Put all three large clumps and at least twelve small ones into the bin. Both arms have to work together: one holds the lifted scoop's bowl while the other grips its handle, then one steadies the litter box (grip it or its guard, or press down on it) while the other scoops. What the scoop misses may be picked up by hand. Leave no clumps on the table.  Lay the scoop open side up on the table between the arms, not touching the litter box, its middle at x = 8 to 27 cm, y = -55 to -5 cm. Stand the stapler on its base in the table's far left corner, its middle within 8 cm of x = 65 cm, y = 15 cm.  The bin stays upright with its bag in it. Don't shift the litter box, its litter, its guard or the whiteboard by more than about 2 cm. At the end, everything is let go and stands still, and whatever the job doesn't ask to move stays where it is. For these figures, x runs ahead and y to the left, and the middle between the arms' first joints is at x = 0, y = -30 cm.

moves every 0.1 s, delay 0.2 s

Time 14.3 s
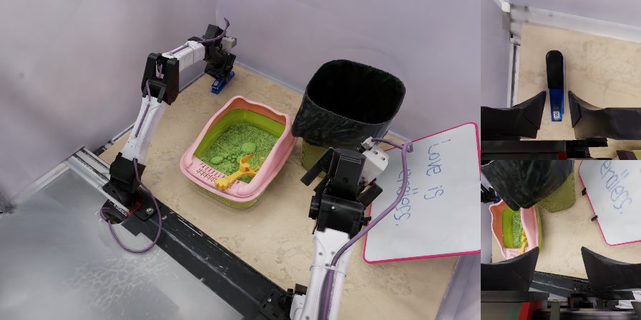C550 R554672371533559574575532442089 L483725546530578555588499453050

L501434458503502498500
L505439451502502498500
L510449443501503499500
L511456440
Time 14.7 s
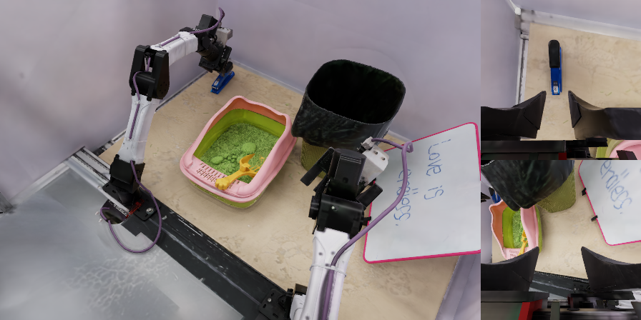C550 R554672371533559574575532442089 L479708535531577556588499452050

L508458441498501501500
L506458442498500501500
L504460442498500501500
L502473443
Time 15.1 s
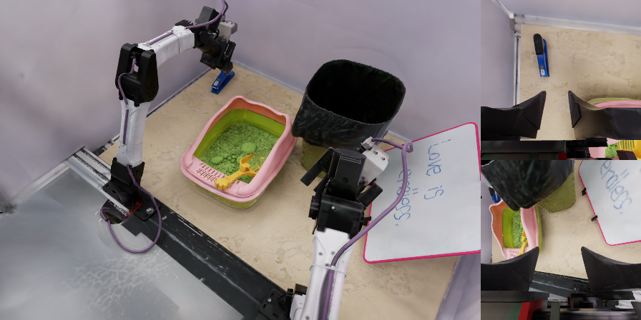C550 R554672371533559574575532442089 L484692517536575555585499447050

L501485447497499501500
L501495452497498502500
L501503455497498502500
L503505457498498502500
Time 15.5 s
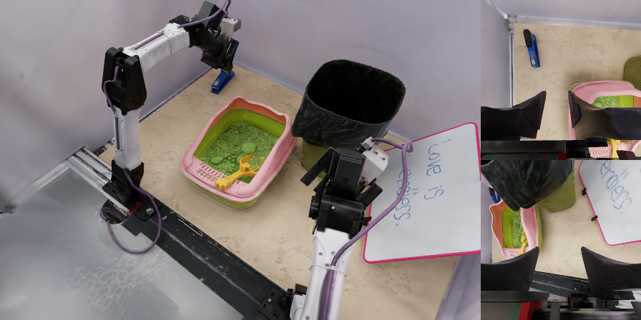C550 R554672371533559574575532442089 L487681499539575554582498443050

L504505456499499501500
L503502470
L503501471
L504501470501497499500
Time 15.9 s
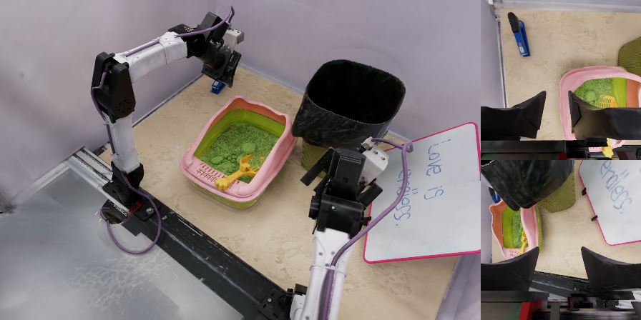C550 R554672371533559574575532442089 L488682484539577551581498441050

L505505463
L506501471
L506499473502497498500
L506500472502497499500
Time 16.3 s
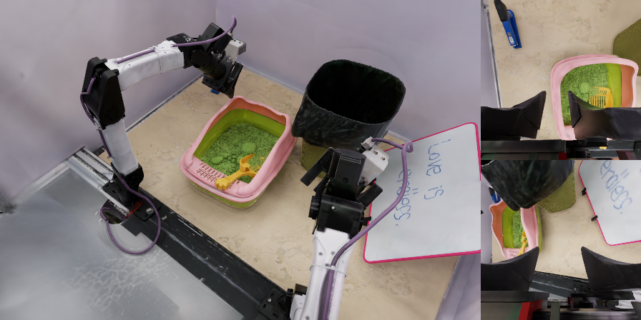C550 R554672371533559574575532442089 L489683471540577549579498439050

L506504465
L507502472501498499500
L504503472501497499500
L503504471501496500500
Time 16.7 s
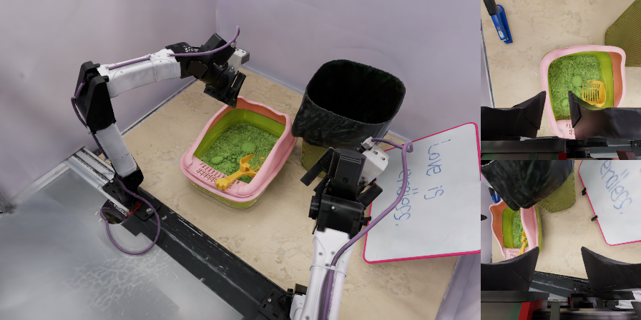C550 R554672371533559574575532442089 L492683460542576549578498437050

L503505464501497501500
L504504471
L501507472500496501500
L500510472500495502500
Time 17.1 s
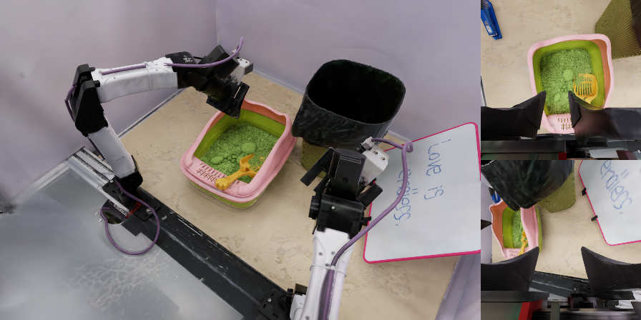C550 R554672371533559574575532442089 L495683448545575548576497435050

L500512464501496502500
L500510471501497502500
L499512474501495502500
L500515475501494501500
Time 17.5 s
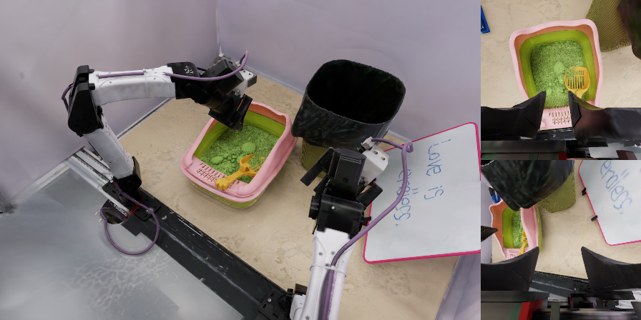C550 R554672371533559574575532442089 L497685437546575547574496433050

L501519469502495502500
L500517475502496502500
L501514480502495501500
L501514485502494501500
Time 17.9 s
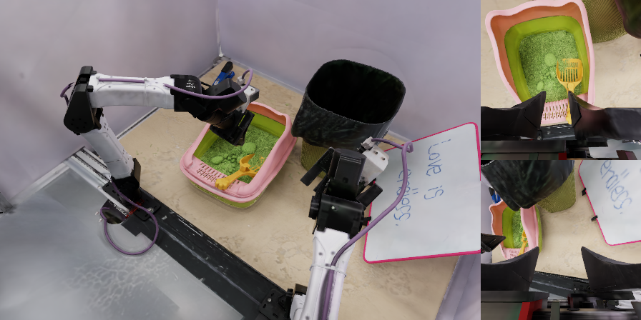C550 R554672371533559574575532442089 L498689425547576545573496432050

L501515485503495501500
L502516484503496502500
L502515489503496502500
L503513494503495502500
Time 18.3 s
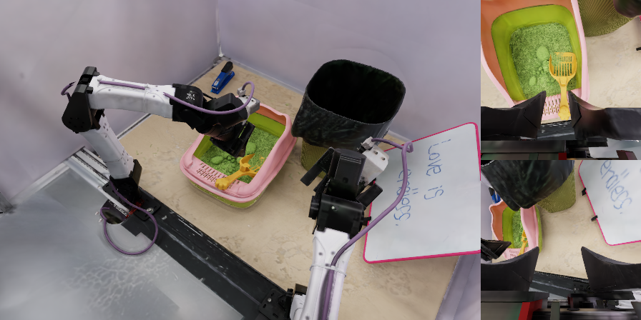C550 R554672371533559574575532442089 L498691418548575545573495431050

L502514497503495503500
L502514498503496503500
L502514498503496503500
L502513497503497503500
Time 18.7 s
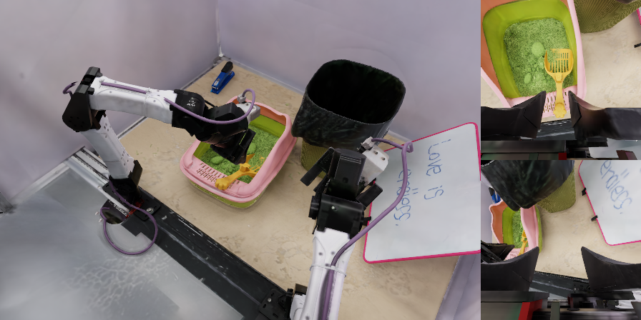C550 R554672371533559574575532442089 L498692414548575545573494432050

L503513496504497503500
L502512498504497503500
L502511501504496503500
L501510505504496503500
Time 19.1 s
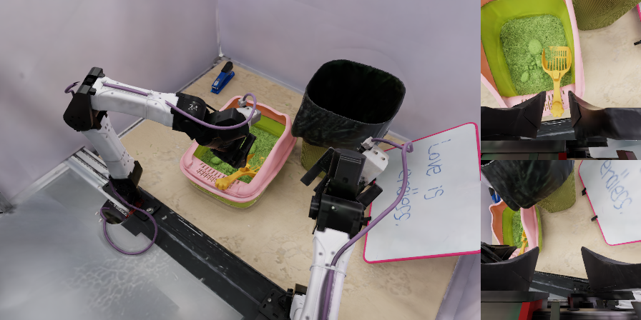C550 R554672371533559574575532442089 L499694411548575545573494431050

L501510506504496503500
L501509506504497503500
L500509505503497503500
L500508504503497502500
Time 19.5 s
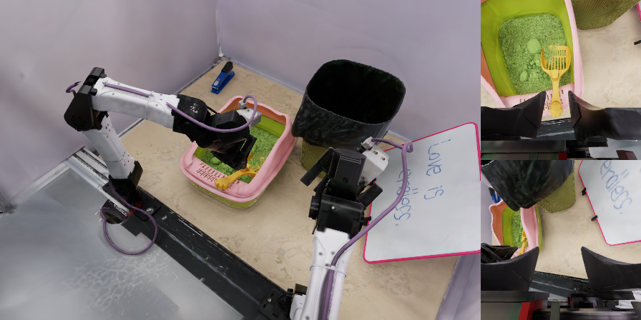C550 R554672371533559574575532442089 L499694411548575545573494432050

L500505503502498501500
L500502502
hold
hold
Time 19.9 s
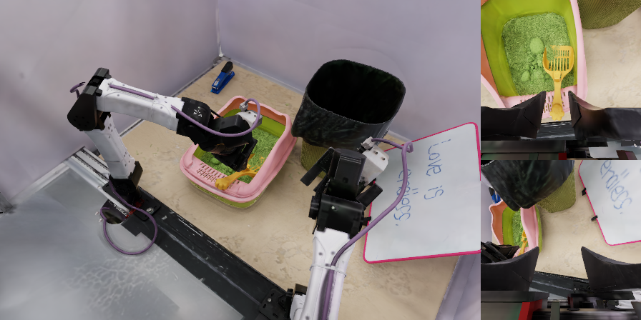C550 R554672371533559574575532442089 L499696412545575549575498434050

hold
hold
L500507500
L501515500
L501522500499500499500
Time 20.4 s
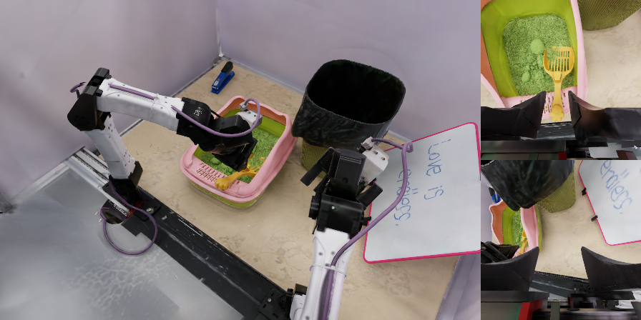C550 R554672371533559574575532442089 L499696412545574549575498434050

L502521500
L504518500499500496500
L506513500499500496500
L507507500499500496500
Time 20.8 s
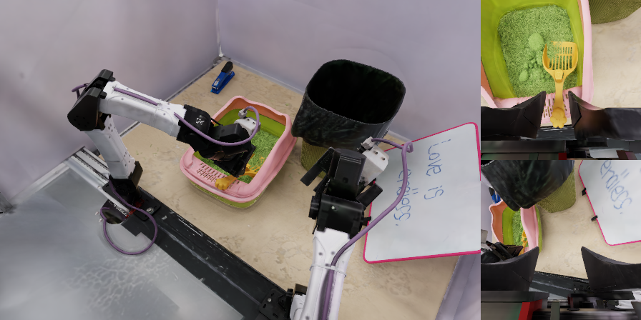C550 R554672371533559574575532442089 L498704412544575549575499434050

L507503500499500496500
L506504501499500497500
L503507501
L502509501
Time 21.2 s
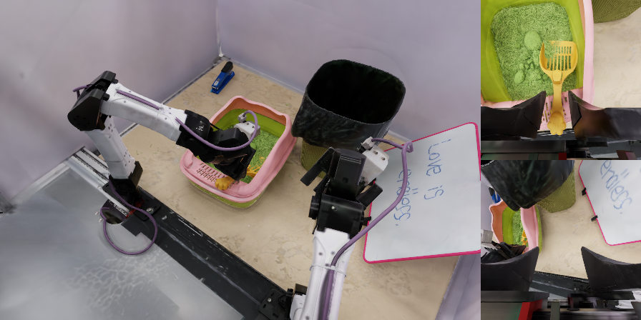C550 R554672371533559574575532442089 L499706412546574549575497434050

L502509500499501498500
L502507500
L503503500
L500502500
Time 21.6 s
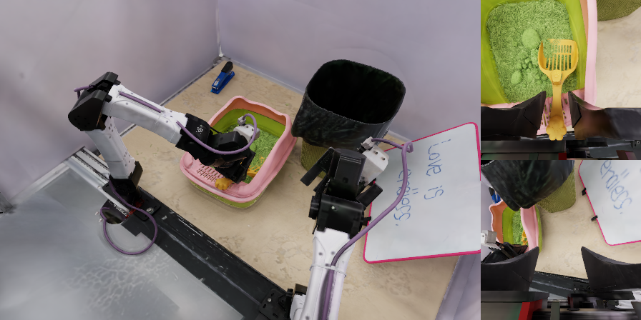C550 R554672371533559574575532442089 L499709412547573549575496434050

L499502500
L499502500
L498502500
hold
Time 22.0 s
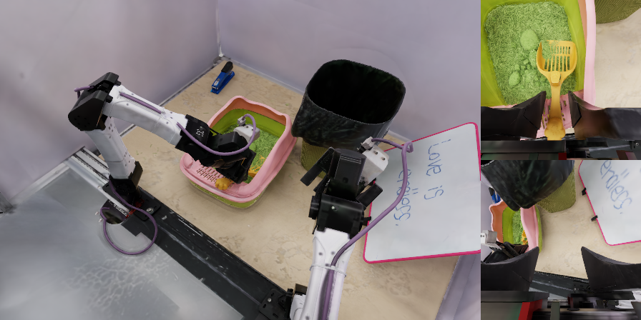C550 R554672371533559574575532442089 L500710412548572549575494434050

L498501500
L498501499
L498500499
L498500499
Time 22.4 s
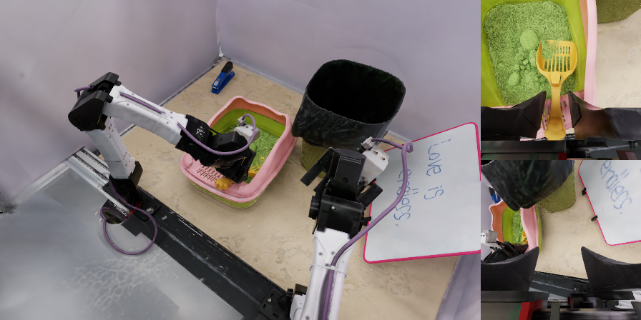C550 R554672371533559574575532442089 L500710412548573549575494434050

L498500499
L498500499
L498500498
R499500501501498498477 L498500499499500501460
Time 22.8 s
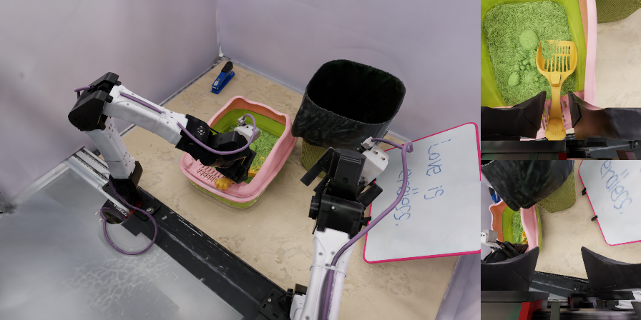C550 R553672371533559574575532442089 L500710412548573548575494434050

R497500502503497496477 L498500499500500501460
R494502505506492491483 L498500499500500501462
R491503508508488487500 L498500500500500501479
R490499510512486482500 L498500500500499501479
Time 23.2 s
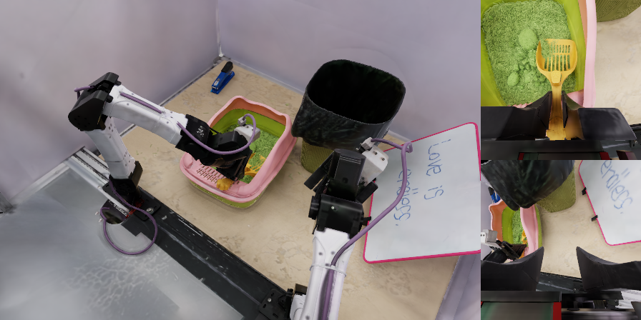C550 R553673371532559574575531442067 L500710412549573548575494434022

R491494513515485479500 L498500500500499501479
R492492515516484478500 L498496500
R494491515516485477500 L499493501
R494488515517485477500 L498481501
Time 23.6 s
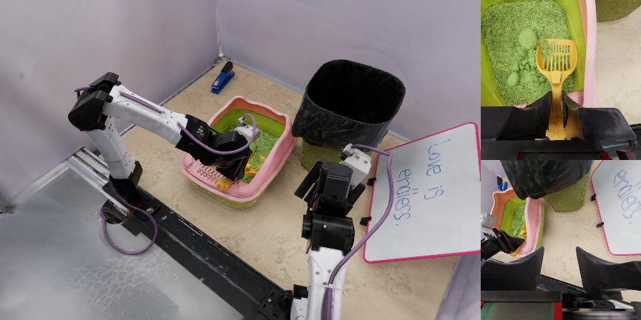C550 R548676372527549583587525457067 L500710412549573548575494434022

R491490516517483477500 L498470501
R489490515517483478500 L495458504
R488488514517483479500 L494449507500499496490
R488486513515485482500 L497452508500499495490
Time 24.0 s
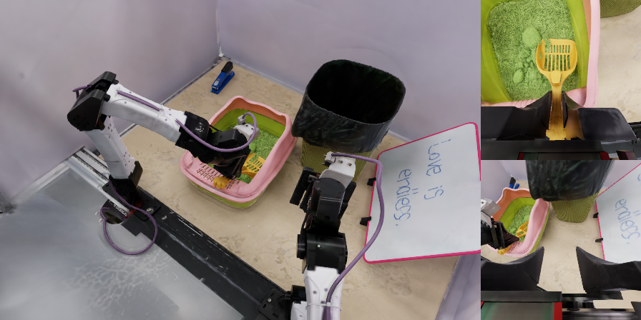C550 R546677374523535591595514471067 L498709412545575548575497433022

R488485512514486483500 L495451510501499495490
R488486511514486484500 L494452510501500496490
R488489510513486484500 L493452509502500497490
R487491509513486485500 L495447505502501496490
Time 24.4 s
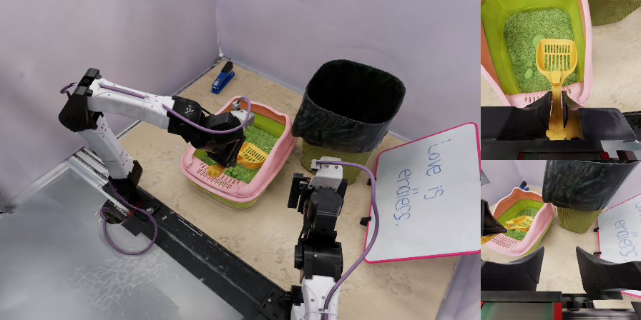C550 R544677378514520597599499486067 L494696413545576546574497433022

R487490509513486484500 L496445502502501496490
R487489508514486484500 L496445499502501496490
R487489508515485483500 L496448490502504497490
R487489508515485482500 L496452482502506498490
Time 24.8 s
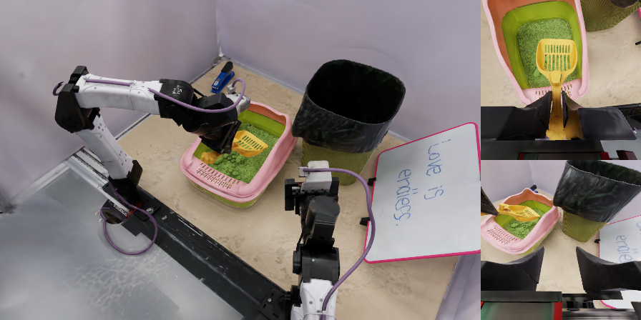C550 R540678380503511599599487498067 L491682414546576546573496432022

R488488507514487484500 L498464482502505499490
R487488507514486484500 L500478475503506500490
R487490507514485483500 L502490469504506501490
R489493506512487485500 L504494469504506500490
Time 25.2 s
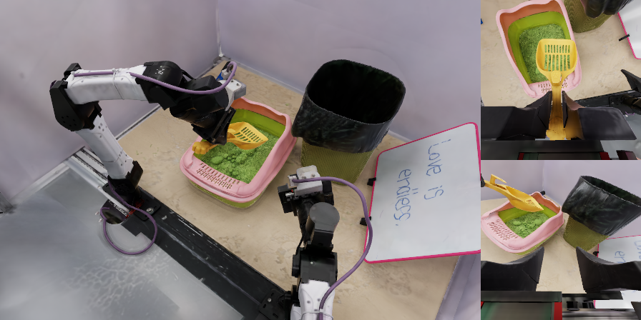C550 R537678382491502600596474509067 L488669408551575542567496426022

R487494507513485483500 L508492475503503497490
R484492507516483481500 L509491483503501495490
R483493507517482479500 L511490491502498493490
R482494507518481478500 L512490495502497493490
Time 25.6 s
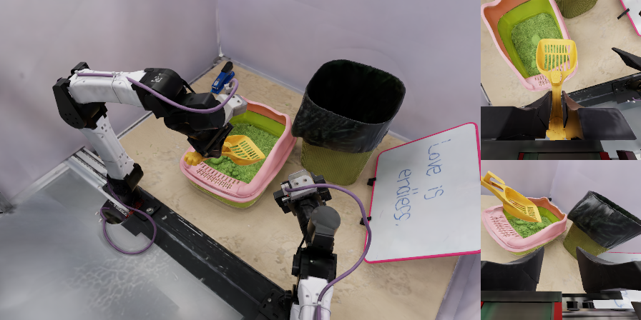C550 R534679384479496598590461518067 L485669398550578538558502419022

R480490505520480477500 L514490500501496493490
R480487504521480476500 L515490501502496493490
R480487503522480476500 L515490501501496492490
R480486502523480476500 L515489501501496492490
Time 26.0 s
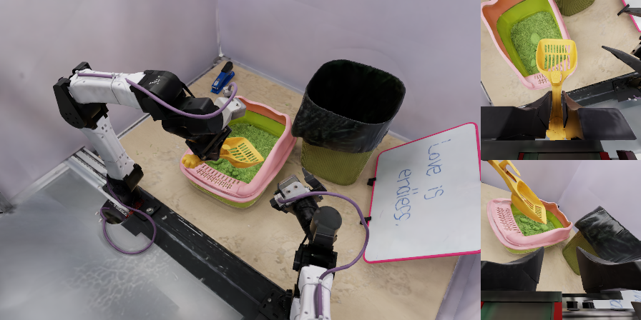C550 R531682388462492592579445528067 L484669396550578537557503418022

R481488501523480476500 L514490500501497493490
R481490500522480476500 L512492499500498494490
R481489500522481476500 L508496499500499496490
R481484501523481476500 L504499499
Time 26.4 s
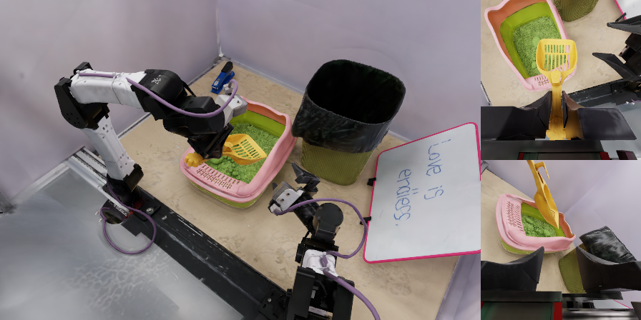C550 R526684391443490581561429534067 L487668397552576540559502420022

R477482509521484479500
R474483515518487483500
R478488512512492489500
R479492513507495493500
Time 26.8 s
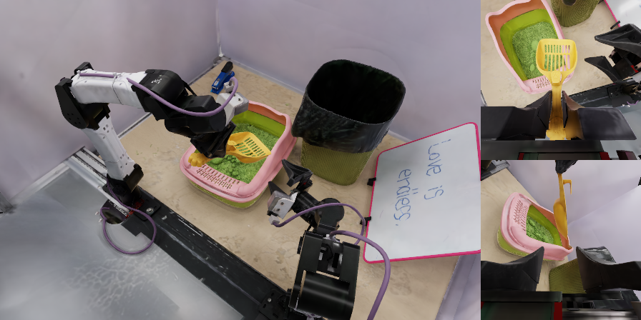C550 R521683392428490569541414530067 L488667396554574540560500420022

R485496514503499496500
R486497517
R490498519
R494501518499504501500
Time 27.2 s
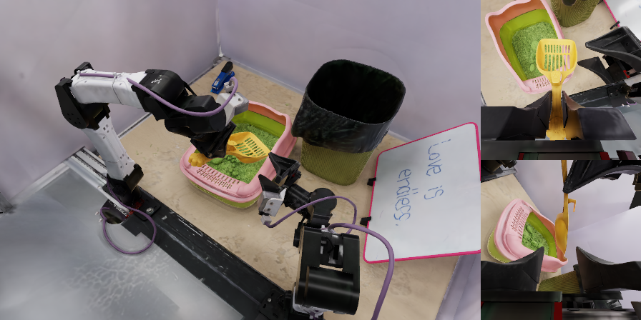C550 R513680395421490561531408524067 L489667396554574540560500420022

R497500516499504501500
R498500515499504501500
R497495513500504500500
R496494513500504500500
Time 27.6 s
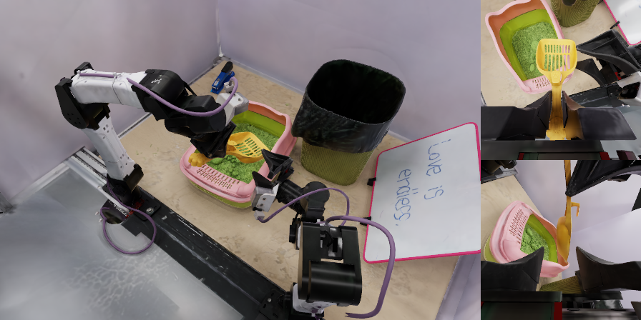C550 R509680398421490561531408526067 L489667396554574540560500420022

R496496513500503500500
R498497512500503500500
R501498510499503500500
R502499508499503500500
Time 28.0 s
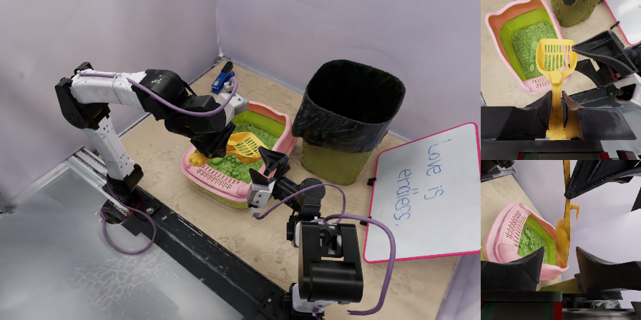C550 R507680399421490561531408525067 L489667396554574540560500420022

R502498507
R502497507
R501497506
R501497505
